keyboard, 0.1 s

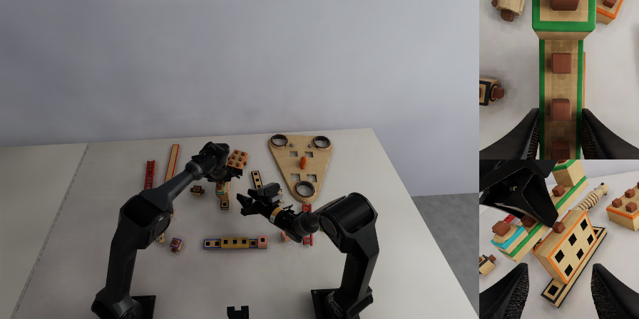R 0 775 445, -70 27 66, 71 42 57, 50. L -91 770 512, 0 96 27, 100 0 -1, 31. Camera 887, -2 79 62, 100 3 0

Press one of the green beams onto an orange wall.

R> x1 L> d1 f4 s1 x31
